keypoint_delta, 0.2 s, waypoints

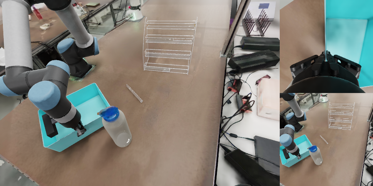R -324 555 283, -6 99 9, -55 -11 83, 3. Camera 661, -8 76 65, 99 11 0

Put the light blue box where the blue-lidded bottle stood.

R492504492498499504503500497
